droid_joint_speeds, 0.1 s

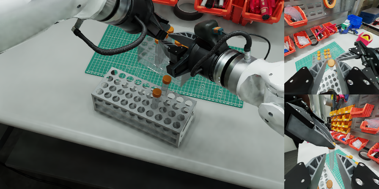R joints 0 -39 3 -107 91 17 -4, 546 60 236, 58 77 -26, 80 -60 -2, 26. L joints -54 -46 40 -96 -123 41 -2, 556 77 270, 55 -46 -69, -65 -76 -1, 20. Camera 13 0 765, 58 13 -80, 21 -98 0

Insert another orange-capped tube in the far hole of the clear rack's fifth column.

[-0.10, 0.42, -0.07, -0.59, -0.09, -0.07, -0.20, 0.67, 0.37, -0.36, -0.02, 0.81, 0.37, -0.02, -0.59, 0.83]
